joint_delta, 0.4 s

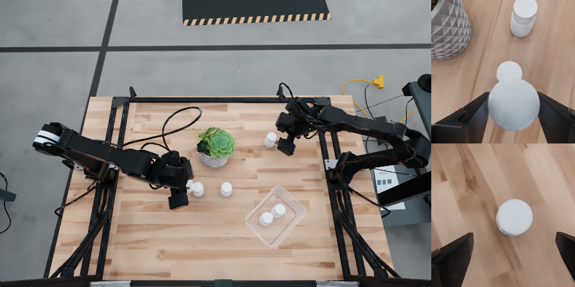R joints -34 70 42 -37 -4 -11, 144 -228 108, 18 42 -89, 93 -38 1, 67. L joints -14 86 64 -46 -11 -27, -62 128 158, 11 -45 -89, -97 -23 0, 37. Camera -324 28 1060, 41 0 -91, 0 -100 0

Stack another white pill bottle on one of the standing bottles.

R491504502501495494501 L499500500500500499486
